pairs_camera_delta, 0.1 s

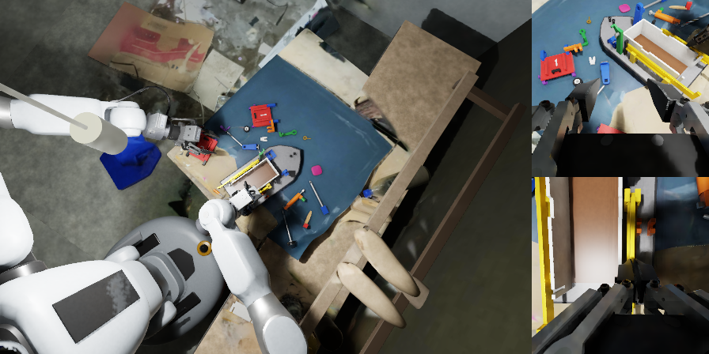R -53 81 1036, 27 -9 96, 59 80 -10, 5. L -179 -114 970, 75 19 63, -15 98 -11, 59. Camera 1087, 0 -13 -99

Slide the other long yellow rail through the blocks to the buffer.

R: position x=+6 y=-5 z=+0 rotation rx=+0.1 ry=+0.1 rz=+0.0 grip=-5 | L: position x=+0 y=+0 z=+0 grip=+1
